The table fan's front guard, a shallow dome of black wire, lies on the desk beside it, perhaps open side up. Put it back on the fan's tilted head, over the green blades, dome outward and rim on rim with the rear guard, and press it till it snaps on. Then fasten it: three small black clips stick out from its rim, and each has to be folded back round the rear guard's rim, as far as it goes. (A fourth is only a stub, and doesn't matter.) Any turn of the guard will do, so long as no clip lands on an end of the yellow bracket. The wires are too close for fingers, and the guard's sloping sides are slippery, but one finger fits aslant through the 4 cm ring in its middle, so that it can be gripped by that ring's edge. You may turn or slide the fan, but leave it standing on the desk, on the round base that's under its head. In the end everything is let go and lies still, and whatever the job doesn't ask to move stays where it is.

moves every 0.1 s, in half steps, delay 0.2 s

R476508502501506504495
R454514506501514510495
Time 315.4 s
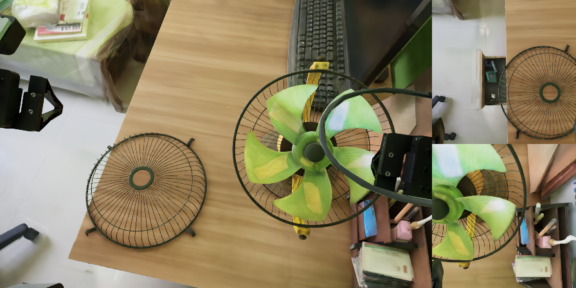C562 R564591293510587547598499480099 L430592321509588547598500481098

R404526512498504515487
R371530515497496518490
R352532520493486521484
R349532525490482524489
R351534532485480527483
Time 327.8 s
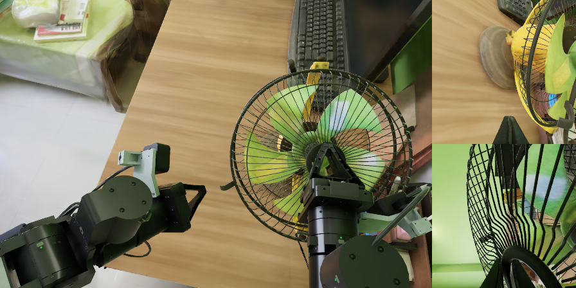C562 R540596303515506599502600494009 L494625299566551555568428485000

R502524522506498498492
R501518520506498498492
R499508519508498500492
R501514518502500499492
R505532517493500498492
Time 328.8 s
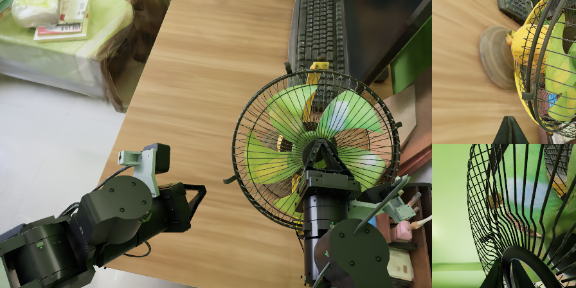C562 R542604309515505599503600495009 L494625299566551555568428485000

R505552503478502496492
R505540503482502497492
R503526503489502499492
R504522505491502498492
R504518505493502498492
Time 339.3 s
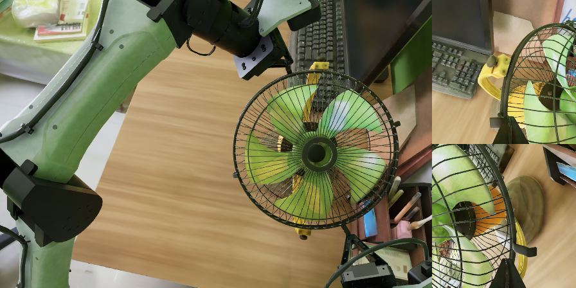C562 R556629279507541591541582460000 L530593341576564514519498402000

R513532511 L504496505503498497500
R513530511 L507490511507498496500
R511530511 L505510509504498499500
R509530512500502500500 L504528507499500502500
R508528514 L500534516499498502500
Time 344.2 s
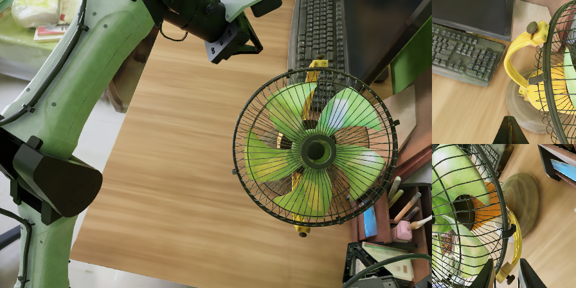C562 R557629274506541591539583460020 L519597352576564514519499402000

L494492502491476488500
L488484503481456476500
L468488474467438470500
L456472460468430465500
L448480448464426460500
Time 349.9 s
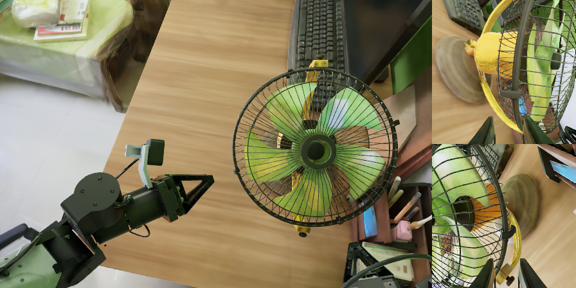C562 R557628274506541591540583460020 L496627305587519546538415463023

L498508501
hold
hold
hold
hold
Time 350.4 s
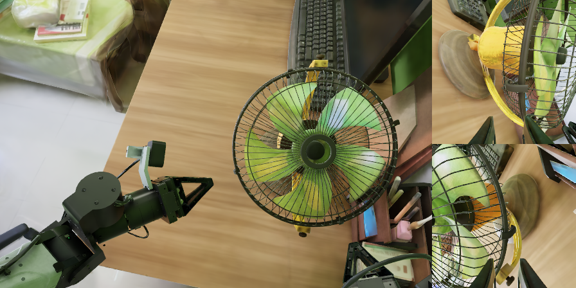C562 R557628274506541591540583460020 L496629304587521545539416464023

hold
R517502516505510496490
R536504532511522495490
R526516543511518495485
R523516546512516499491
R526514541510514499500
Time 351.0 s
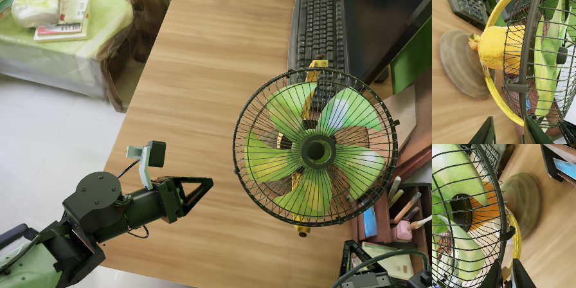C562 R556631277506540591541583461005 L496630304587521545539416464023

R530514533508516500500
R527506530506516498500
R522504527504514499500
R509494526506506498500
R506490523506504498500
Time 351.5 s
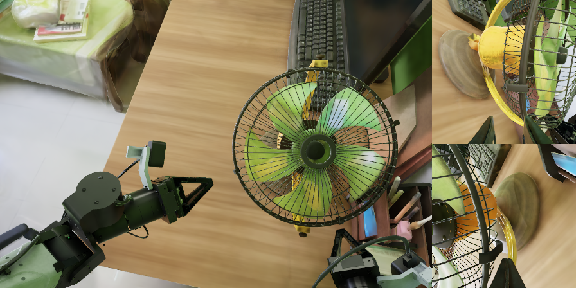C562 R556638284506539592539584462000 L496630304587521545539416464023

R501482520508502498500
R501476518510500497500
R500466516514498496500
R500460516515498496500
R500464515515496496500
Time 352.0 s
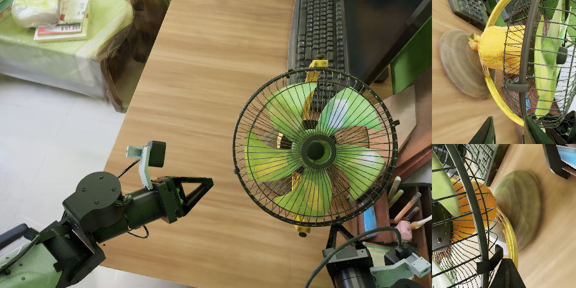C562 R555639286507540591538583460000 L496630304587521545539416464023

R499470513512496497500
R498480507508496498500
R496490499504494499500
R489504489499490502500
R479516477493486506500
R478502465493486506514
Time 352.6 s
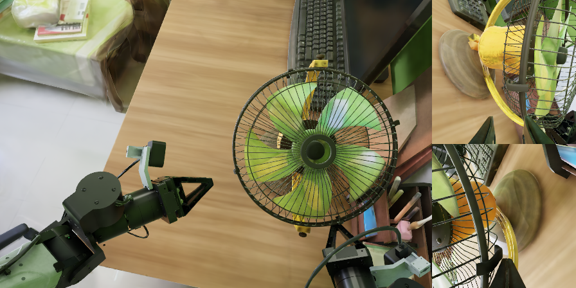C562 R555639285505540591538584461000 L496630304587521545539416464023

R478486456495484504507
R482460455499486498510
R482438455503486495500
R492434463503492495512
R506438467503500497508
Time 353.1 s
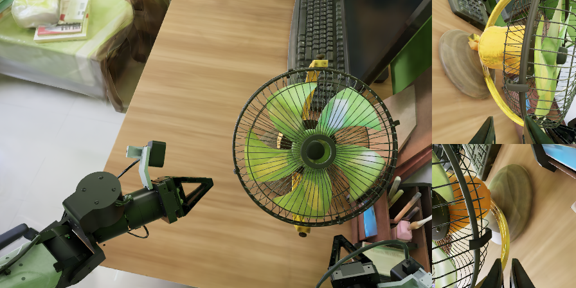C562 R556638279505543590538583459011 L496630304587521545539416464023

R499462482
R489480491501494504500
R479490500501490504500
R484488500502492501500
R490486501502494501500
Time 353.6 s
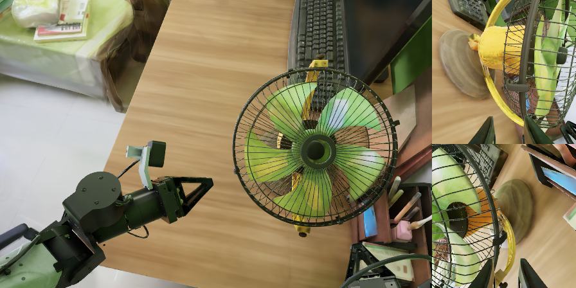C562 R559630273509542590539582458021 L496630304587521545539416464023

R492486502
R494488502
R496492501
hold
hold
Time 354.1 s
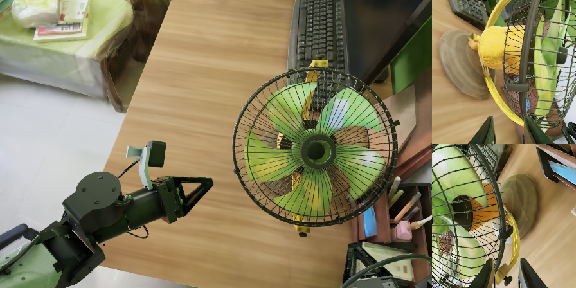C562 R557629274506541591540582460021 L496630304587521545539416464023

hold
hold
hold
hold
hold
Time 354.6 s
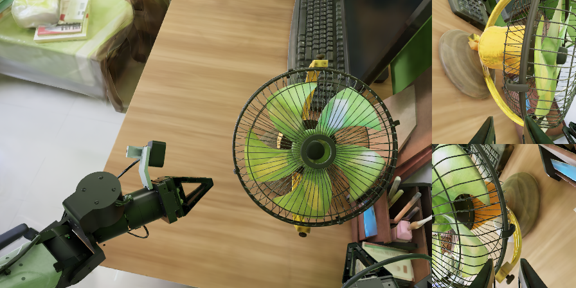C562 R557629274506541591540582460021 L496630304587521545539416464023

hold
hold
hold
hold
hold
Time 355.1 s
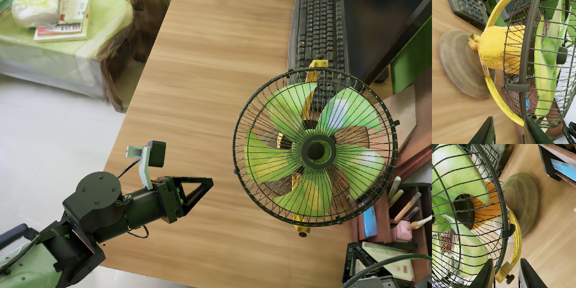C562 R557629274506541591540582460021 L496630304587521545539416464023

hold
hold
hold
hold
hold
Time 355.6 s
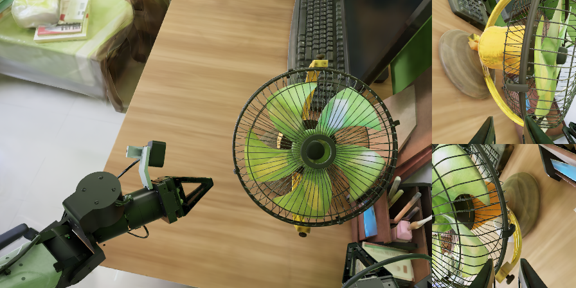C562 R557629274506541591540582460021 L496629304587521545539416464023

done
